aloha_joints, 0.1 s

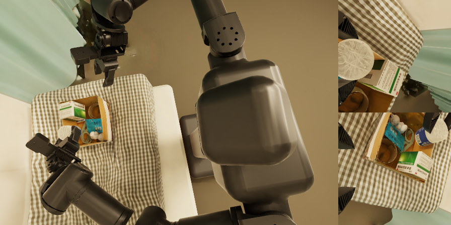R joints -82 -85 73 -119 -112 62 -23, 437 -325 228, 46 19 -87, 38 -93 0, 61. L joints -79 5 -74 -52 61 48 -20, 620 -128 168, 28 -64 -71, -85 -52 13, 63. Camera 208 31 953, -4 -22 -97, -99 17 0
[-1.378, 0.081, -1.294, -0.910, 1.058, 0.840, -0.353, 0.67, -1.424, -1.482, 1.274, -2.070, -1.953, 1.090, -0.399, 0.64]

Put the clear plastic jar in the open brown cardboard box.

[-1.338, 0.079, -1.304, -0.905, 1.044, 0.793, -0.351, 0.52, -1.424, -1.482, 1.274, -2.070, -1.953, 1.090, -0.399, 0.65]
